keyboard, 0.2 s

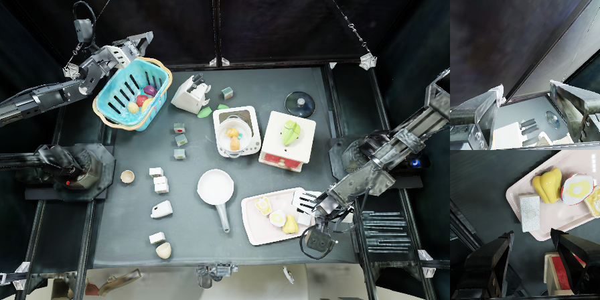R 245 782 115, 1 100 -1, -95 1 32, 51. L -232 558 552, 58 5 81, 67 -60 -45, 68. Camera 872, -1 93 36, 100 1 0

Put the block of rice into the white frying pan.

R> a1 f12 s2
